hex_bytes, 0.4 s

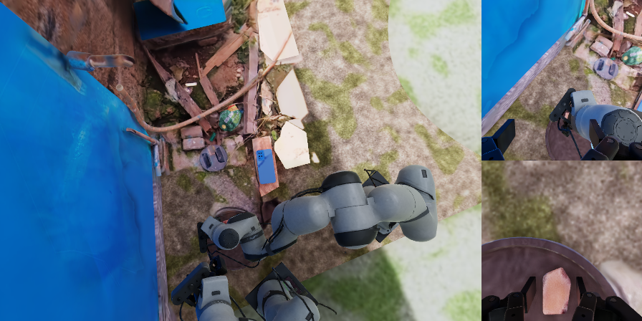R -106 1333 -153, -21 98 -5, -13 2 99, 52. L -124 928 -210, -30 88 36, 73 -3 69, 88. Camera 1429, 0 99 13, 100 0 0

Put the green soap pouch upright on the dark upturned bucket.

80A9BC6627477F38C5699800800800800800800000
